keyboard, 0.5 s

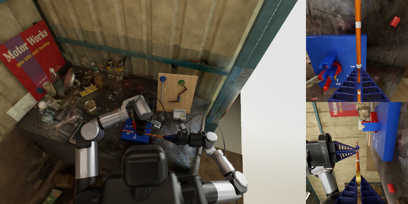R 69 936 472, -98 -1 18, -1 100 0, 8. L -70 924 497, 0 100 0, -17 0 -99, 7. Camera 1040, 0 78 63, 100 0 0

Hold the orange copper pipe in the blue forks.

R> a1 f1 x8 L> a1 z22
